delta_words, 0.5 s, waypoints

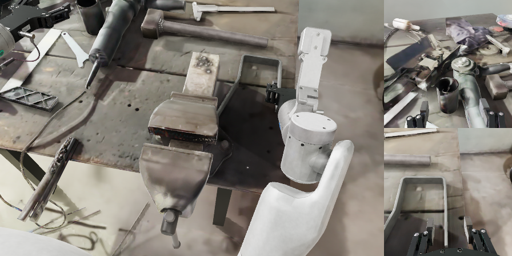R 186 548 428, 13 53 83, 99 0 -16, 41. L -302 453 574, 33 25 91, 94 -1 -34, 71. Camera 626, -1 85 52, 100 2 0

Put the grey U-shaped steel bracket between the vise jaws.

R left 3 down 13 away 16 tipnear 2 cw 2 close 5 L right 2 up 2 near 2 tipaway 1 cw 2 tipleft 2
